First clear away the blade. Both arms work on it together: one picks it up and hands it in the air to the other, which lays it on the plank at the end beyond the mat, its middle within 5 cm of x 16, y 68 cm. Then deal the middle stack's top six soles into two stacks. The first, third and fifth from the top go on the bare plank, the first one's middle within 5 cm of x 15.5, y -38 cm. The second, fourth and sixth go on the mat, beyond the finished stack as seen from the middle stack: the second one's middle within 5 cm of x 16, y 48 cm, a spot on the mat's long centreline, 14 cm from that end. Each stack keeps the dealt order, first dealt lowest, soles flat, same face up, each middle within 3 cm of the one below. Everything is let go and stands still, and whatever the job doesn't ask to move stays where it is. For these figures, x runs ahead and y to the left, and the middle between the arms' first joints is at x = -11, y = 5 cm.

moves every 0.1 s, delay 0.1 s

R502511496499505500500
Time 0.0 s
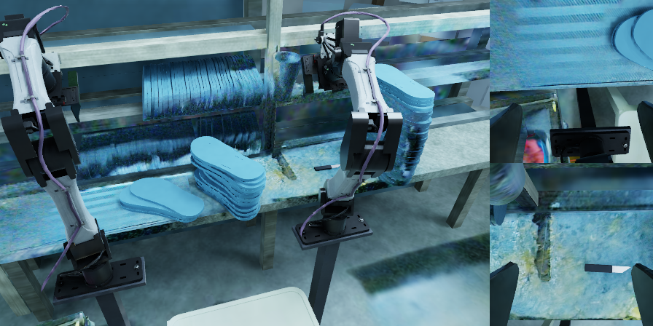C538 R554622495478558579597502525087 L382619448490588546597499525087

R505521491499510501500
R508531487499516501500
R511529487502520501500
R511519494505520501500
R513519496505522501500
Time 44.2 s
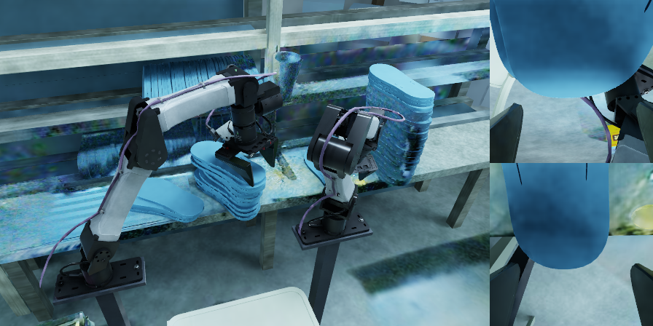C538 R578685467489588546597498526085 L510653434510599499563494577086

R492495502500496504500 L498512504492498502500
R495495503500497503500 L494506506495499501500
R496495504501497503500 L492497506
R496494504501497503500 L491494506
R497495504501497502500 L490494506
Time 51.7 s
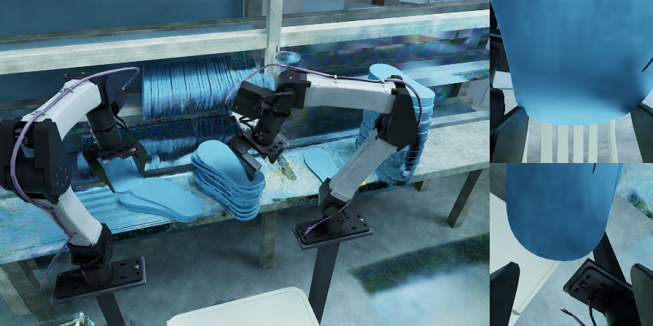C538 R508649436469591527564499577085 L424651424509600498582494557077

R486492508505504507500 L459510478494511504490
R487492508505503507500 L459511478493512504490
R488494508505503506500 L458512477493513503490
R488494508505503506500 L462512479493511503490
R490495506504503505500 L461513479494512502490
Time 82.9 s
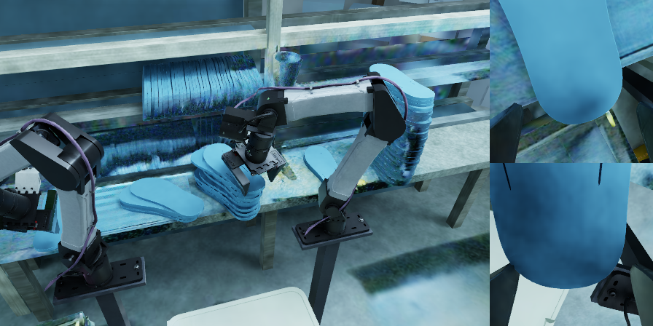C538 R507663436483594530582497557085 L366680413509582557599496491086

R484497508500498504500
R485496506500499504500
R486495504500499504500
R487494502501499505500
R486493502501499505500
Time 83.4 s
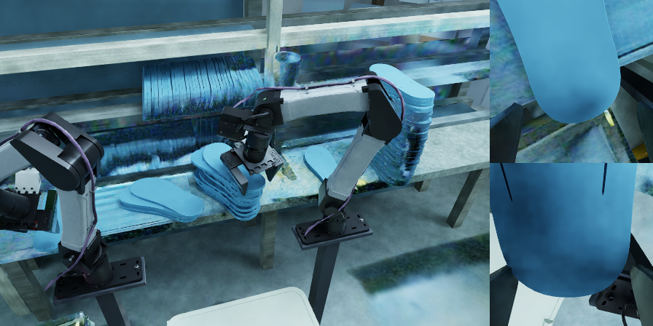C538 R506664437484594529582496558085 L367680413509582557599495491086

R487493502501499505500
R486493502501499505500
R488494502501499505500
R492496501500499503500
R496498501
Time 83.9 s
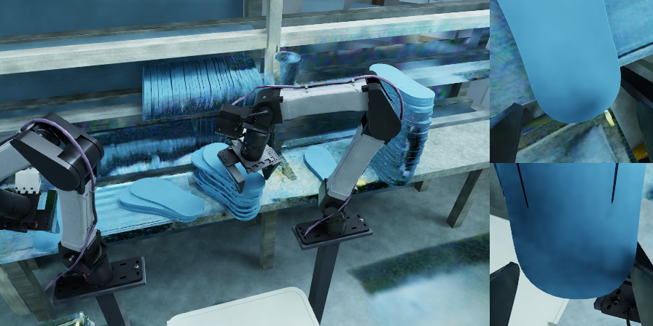C538 R503663438481594529581498558085 L367680413509582557599495491086

R498499500
hold
hold
hold
R500500500500500500464 L506498503499498501500
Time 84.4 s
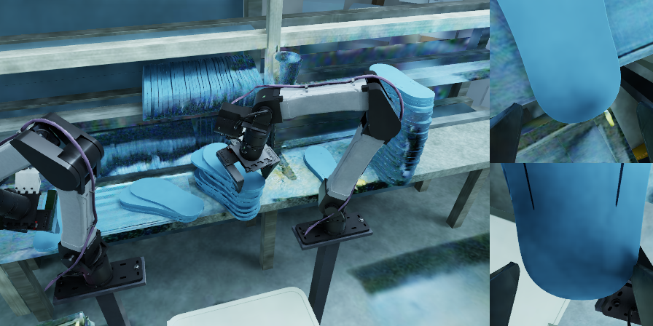C538 R503662438480593529581499559085 L367680413509582557599495491086

R500500500500500500464 L512495506497496501500
R500500500500500500474 L522492509494493501500
R500500500500500500474 L531494510491490499500
R503491500502501501474 L535499507488487497500
R505482500503501502490 L533501504487484496500
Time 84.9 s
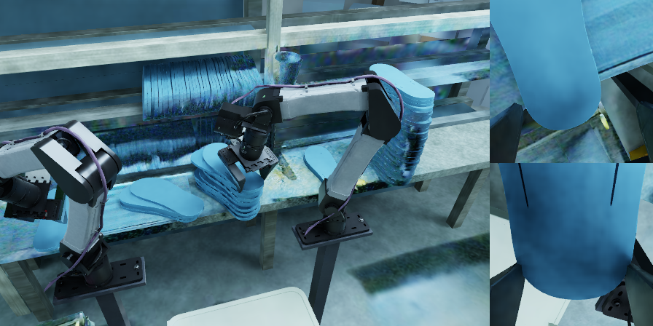C538 R502662438480593529581499559076 L374674418505584555600500492086

R520481504503503502490 L529503501487483496500
R537483509503506501490 L526503499487482497500
R543488509503506499490 L519506496488483497500
R550498512502507496490 L517506495489484498500
R555510513501507492490 L516505494490485499500
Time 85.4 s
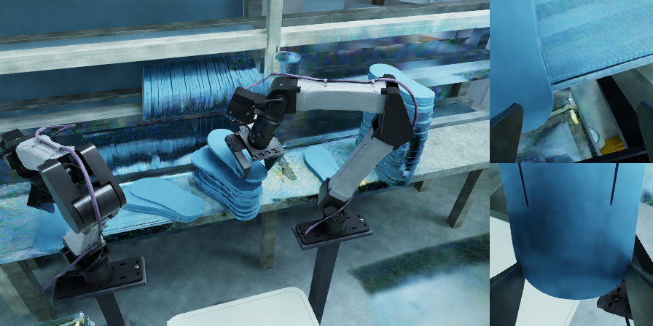C538 R507653441472590532584507554076 L385671423502588547600497502086

R560515515500507491490 L517503495490486500500
R547512509499504492490 L512503495492488500500
R545512507499502493490 L513501496492487501500
R545516508498502493490 L516498499493487502500
R543518507497502493490 L515496500494489503500
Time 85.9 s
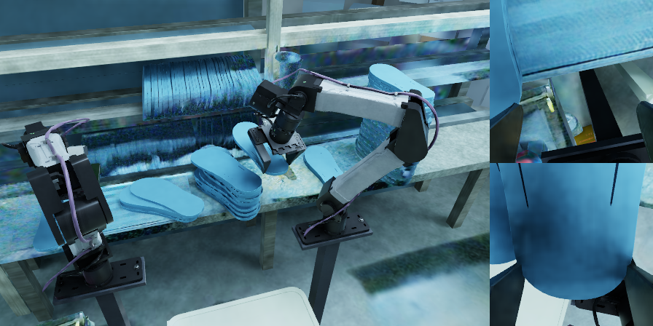C538 R521655448478591536589504545076 L392671423501592540599495509086

R543517507497502494490 L517493502495487503500
R542518506497500495490 L520491503495486504500
R544521507497500495490 L527490505496486504500
R540520506497499496490 L529490505496485504500
R535520506497497497490 L528491504497483504500
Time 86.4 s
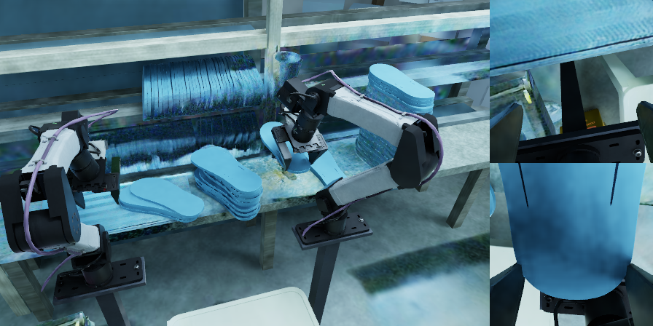C538 R538659455486592537594501533076 L406668425501594535599495511086

R531521508498496498490 L529492505497482504500
R529521509499495500490 L530492505499482504500
R526520510500494501490 L531493506500483504500
R516515508501493501490 L519495506501484505500
R515516508501493501490 L519495507503485505500
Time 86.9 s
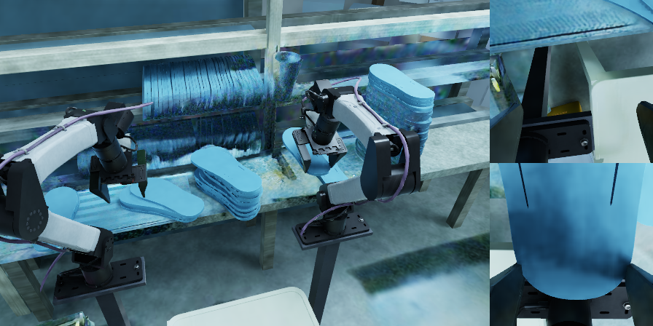C538 R553665459491593534597500526076 L423664427500595532599495516086

R517518510501494501490 L522493508504486505500
R519519509501496501490 L524494507504489505500
R520521510500496501490 L527493509505489505500
R520522512501495501490 L528494509505488505500
R524524514501497501490 L532493510506489505500
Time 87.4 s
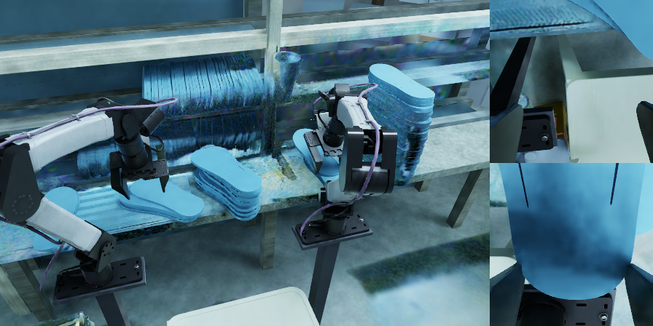C538 R562669463491593535597500525076 L436661428498595532597495522086

R523527514502496501490 L533493511507489505500
R522528514502495501490 L533492511507489505500
R521530514503495501490 L533492512507489505500
R514522512503495501490 L522495511507490505500
R506519508504495501490 L522497510507490505500
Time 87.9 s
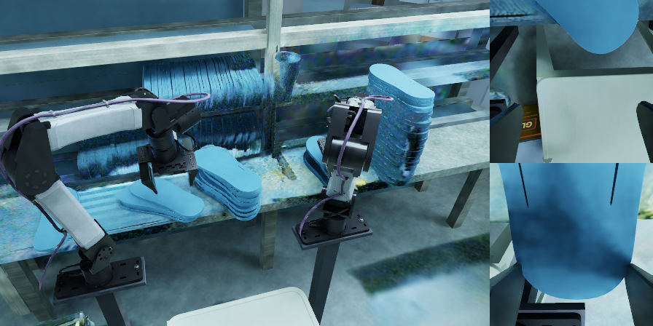C538 R574679467492594532597500523076 L454658429496594535596494526086

R500517505503495502490 L524497509507491505500
R499520502502497502490 L533495510508492505500
R498518500501498503490 L525497510507492505500
R496517499501498502490 L524498510508491505500
R495517498501498502490 L525499510508491506500
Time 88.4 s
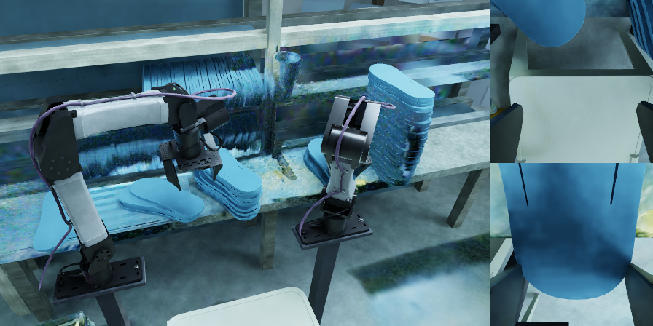C538 R577683470491594534597499526076 L468655431495593537595493530086

R494519497500498503490 L532499510508492506500
R493517496500498503490 L524501509507493506500
R493512497500499503490 L523502509508492505500
R493508497 L524501509508492505500
R493507496 L531501510509492505500
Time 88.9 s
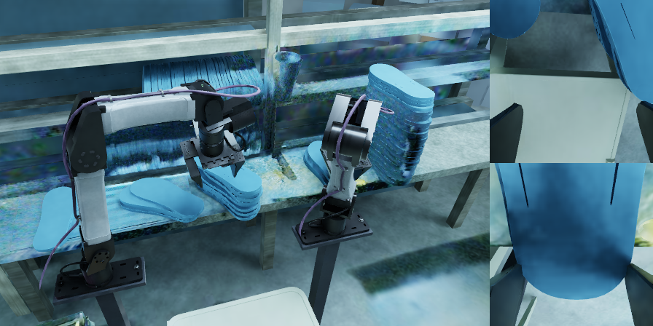C538 R577687470491593535596499527076 L482654432494592540593491535086

R493508495 L520504509508494506500
R492508495500499503490 L514506508507494507500
R494506495 L510505507507494507500
R496503498 L513503508508494506500
L511506507507495507500
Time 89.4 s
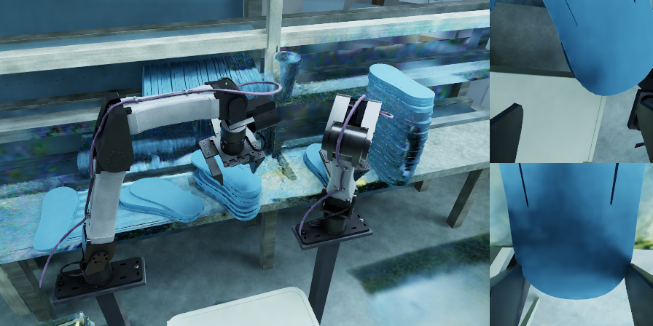C538 R576689469489593534596501527076 L495653433493591542591489539086

L507506507507495507500
L502506507506496507500
L500506506506497507500
L500506506506497507500
L502507507507497507500
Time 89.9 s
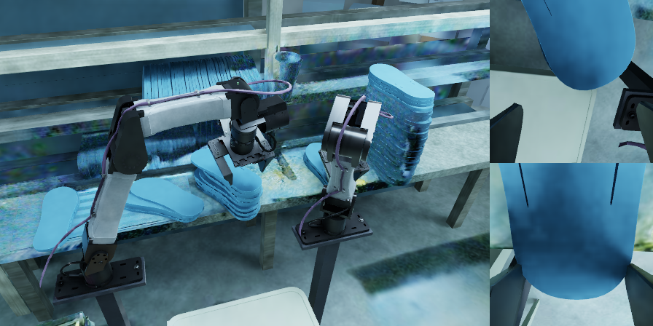C538 R575689469489593535596501528076 L500652434492590543590488542086

L503508507507497507500
L503509506506497507500
L500508506506497507500
L497508506506498507500
L494507506506498507500
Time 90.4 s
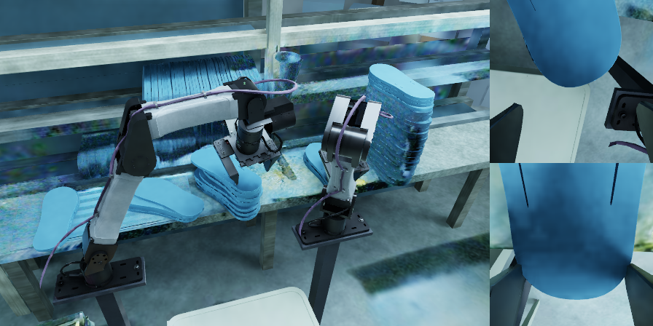C538 R575689469489593535596501528076 L503652434492590543589488543086

L495507506506498507500
L495507506506499507500
L495507506506499507500
L496507506505499506500
L496505505504499505500
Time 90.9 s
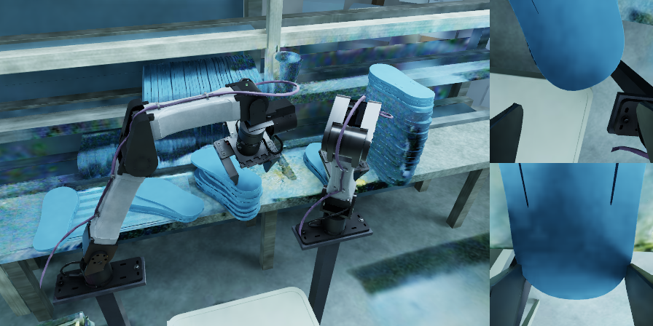C538 R575689469489593535596501528076 L502653434489589545590490543086

L497502504503499503500
L498499502
hold
hold
hold
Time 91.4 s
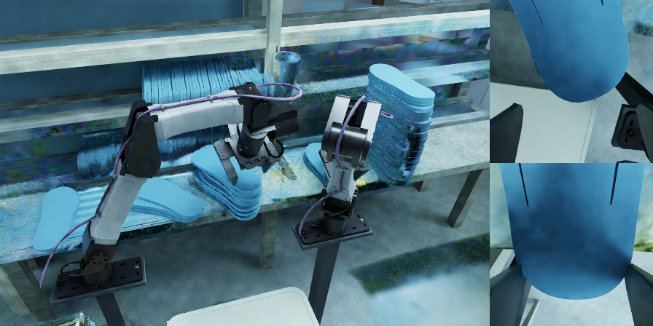C538 R575689469489593535596501528076 L501654436485586548590492544086

hold
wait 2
R500500499499500500514 L503507499496500500500
R500500499499500500511 L506514499493499500500
R501499497499500500510 L507519498490499500500
R502499494 L507521495488499501500
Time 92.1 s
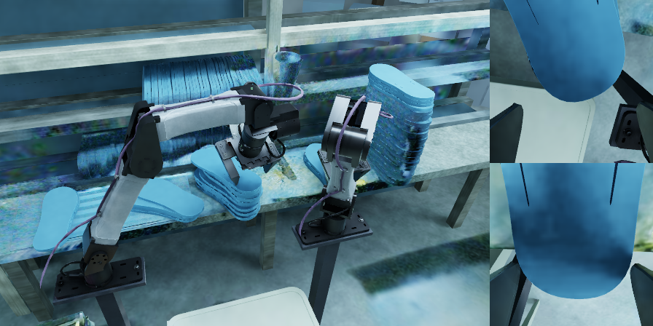C538 R575689469489593535596501528085 L503655436485587547590492544086

R502491491 L505517496488499500500
R502484489 L504513497490499499500
R499474490505500503500 L500515500491494500500
R498466494510499505500 L499517501493490501500
R498469499511499505500 L499516502494490501500
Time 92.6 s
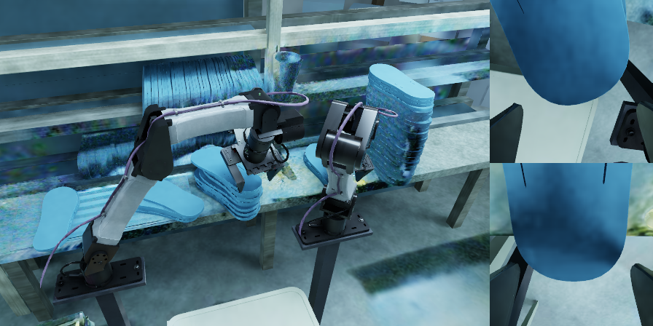C538 R577685467490591539597499526085 L505661435483590539588497546086

R496472501506497504500 L495512503495492501500
R494476501501497504500 L493506504495493500500
R495476500500498503500 L493502505496494499500
R496477500 L494502505496495499500
R497481499 L495503503496496499500
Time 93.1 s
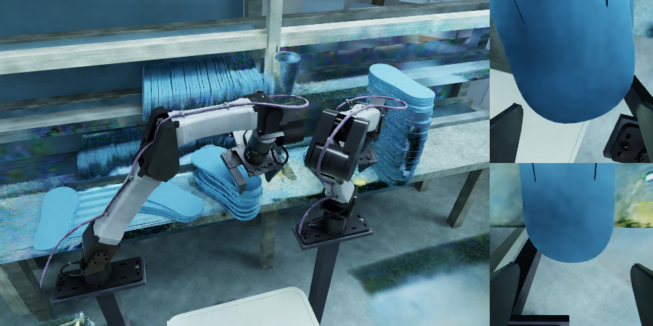C538 R577676467488588546596499527085 L504664438478591537584498554086

R497482499 L495503503496496499500
R498483499 L494503504496497499500
R498483500 L493503506496497499500
R498483500 L492503506496497499500
R499484500 L493503505496497499500
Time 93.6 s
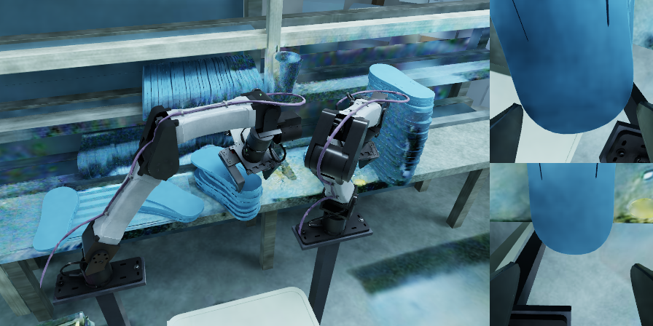C538 R576672467487588546596500527085 L503664440478591536583498556086

R498488500 L495503502496498499500
R498490500 L496503499496499499500
R499492500 L497503498496499499500
R499491501 L497503498496500499500
R499491501 L497503498496500499500
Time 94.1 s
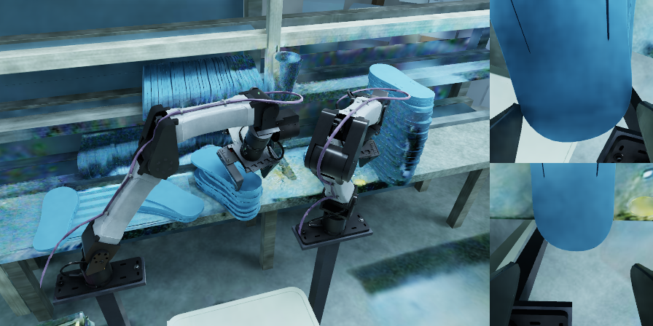C538 R576671466487588545596501527085 L502664441477591536582498557086

R499491502 L497503498496499499500
R500493502 L498502498497499499500
R499497500
R499500499
L501497500
